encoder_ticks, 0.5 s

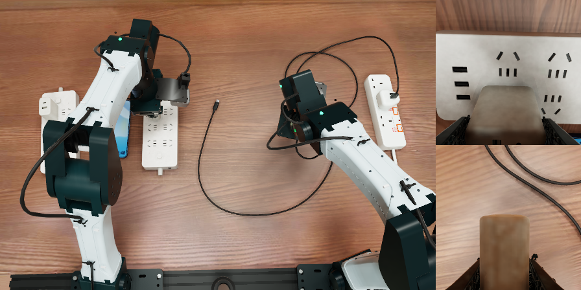R joints 20 92 61 -39 12 30, 345 -167 104, 37 -10 -92, -23 -97 1, 27. L joints -9 125 100 -65 2 80, 414 173 71, 1 -3 -100, -100 0 -1, 47. Camera 47 29 905, 30 -1 -95, -3 -100 0
2274,3095,2746,1602,2188,2393,27,1941,3469,3190,1309,2067,2961,47

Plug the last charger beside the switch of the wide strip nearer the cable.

2337,3004,2640,1731,2195,2261,0,1941,3444,3184,1313,2066,2961,74
